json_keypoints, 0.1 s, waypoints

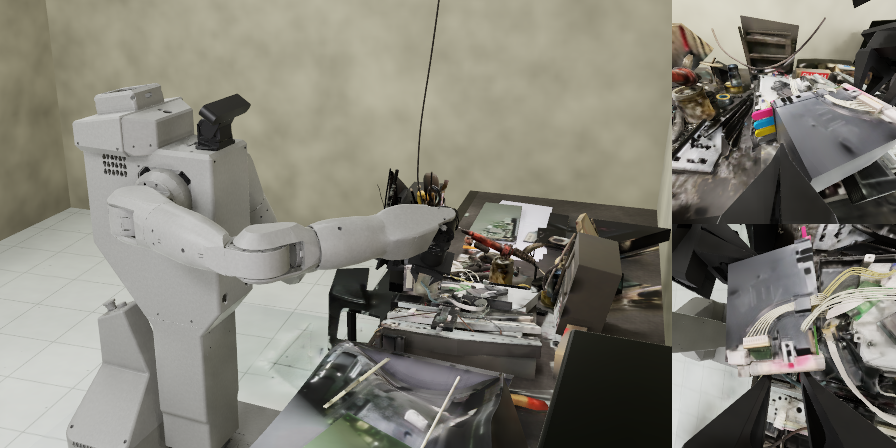R 633 55 134, -31 41 -86, 95 21 -24, 31. L 579 172 113, 96 -8 -26, -6 -100 6, 0. Base. Camera 1118 -1645 920, -37 87 -34, 92 39 0
{"right": {"points": [669.4, 6.0, 237.0, 608.6, 49.8, 139.9, 656.7, 60.5, 127.9]}, "left": {"points": [463.2, 181.1, 143.5, 578.2, 161.8, 113.5, 579.5, 181.7, 112.2]}, "base": [0.0, 0.0, 0.000]}

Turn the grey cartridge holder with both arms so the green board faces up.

{"right": {"points": [658.5, 2.7, 252.1, 605.0, 52.5, 153.5, 655.2, 64.6, 146.2]}, "left": {"points": [461.7, 182.5, 156.9, 578.0, 164.8, 131.1, 579.0, 184.7, 129.8]}, "base": [-0.4, 0.2, 0.000]}
